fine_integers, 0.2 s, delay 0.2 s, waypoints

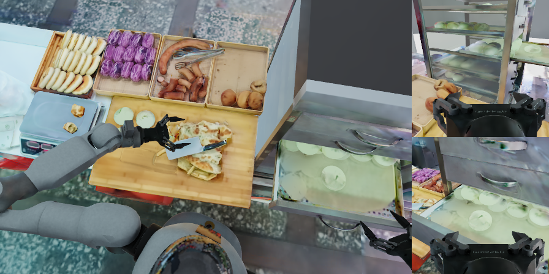R 353 -452 407, 64 56 -53, 67 -74 2, 102. L 389 223 328, 58 -74 -33, -78 -63 3, 101. Camera 95 13 1254, 31 14 -94, 42 -91 0
35311,-45163,40657,-23263,-9029,-12910,10160,38887,22313,32751,19969,-9284,13992,10121

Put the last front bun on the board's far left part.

30625,-50051,40505,-23291,-7833,-13841,10164,39992,17304,35521,18781,-10445,13621,10180
